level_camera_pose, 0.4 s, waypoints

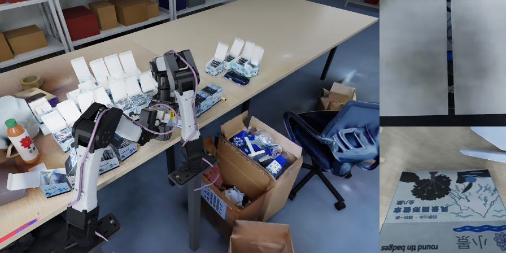R -126 760 936, -7 96 -25, 96 -1 -28, 73. L -141 804 888, 23 57 79, 96 0 -28, 73. Camera 836, 0 66 75, 100 1 0
R468690484493596475596499472073 L465701472523557579596500472073

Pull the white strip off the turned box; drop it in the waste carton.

R470689490494596474596499472067 L465701472524557579596500472066
